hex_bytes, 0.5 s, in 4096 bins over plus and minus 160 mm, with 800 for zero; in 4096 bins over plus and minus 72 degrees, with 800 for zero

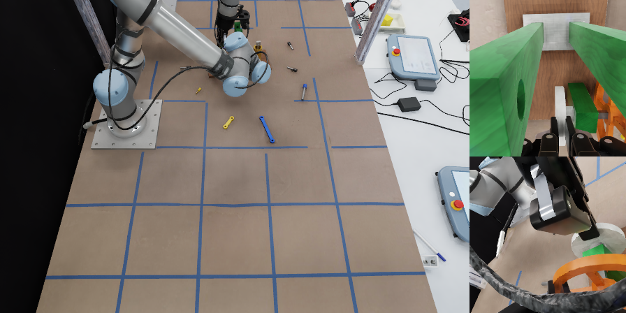R -95 906 1018, -62 40 67, 68 70 21, 10. L -68 909 1097, -21 98 -3, 16 0 -99, 11. Camera 1018, 0 86 51, 100 0 0

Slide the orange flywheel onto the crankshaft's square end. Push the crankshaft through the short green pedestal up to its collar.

827804830800800800FFF800800800800800800FFF
